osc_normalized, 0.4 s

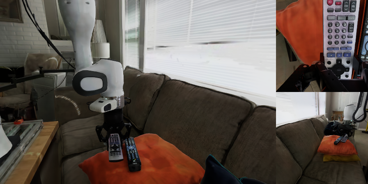R 394 54 243, 0 -9 -100, 100 -3 0, 51. Camera 358 -466 622, 23 93 -27, 97 -24 2

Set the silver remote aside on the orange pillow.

[-0.013, -0.004, -0.085, 0.000, 0.000, 0.000, 0.75]
